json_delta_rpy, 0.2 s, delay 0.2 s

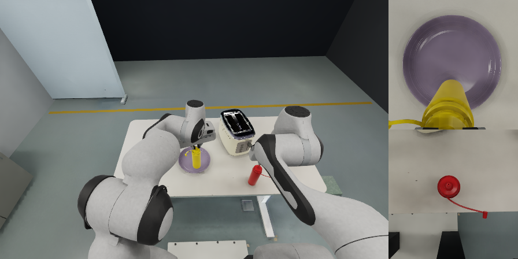R 328 -246 313, 1 -3 -100, 0 -100 3, 78. L 494 66 201, -3 -1 -100, 30 -95 0, 16. Camera -83 61 961, 68 2 -74, 0 -100 -2

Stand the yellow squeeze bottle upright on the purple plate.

{"left": {"position": {"x": 0.1, "y": -0.1, "z": -6.1}, "rotation": {"roll": -0.1, "pitch": -0.2, "yaw": 0.2}, "grip": 0.00}}
